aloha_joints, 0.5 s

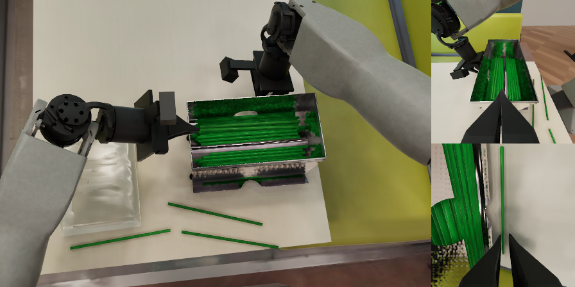R joints -53 -21 72 54 11 -30 81, 622 -79 30, -28 14 -95, 96 0 -28, 14. L joints 14 35 -26 -95 10 11 69, 519 80 171, 0 -88 -47, -100 1 -2, 0. Camera 305 96 844, 27 -8 -96, -10 -99 5
[0.240, 0.611, -0.457, -1.650, 0.177, 0.201, 1.211, 0.00, -0.916, -0.364, 1.248, 0.948, 0.200, -0.522, 1.421, 0.15]

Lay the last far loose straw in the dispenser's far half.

[0.236, 0.610, -0.467, -1.644, 0.161, 0.224, 1.197, 0.00, -0.919, -0.362, 1.294, 0.929, 0.145, -0.508, 1.384, 0.17]
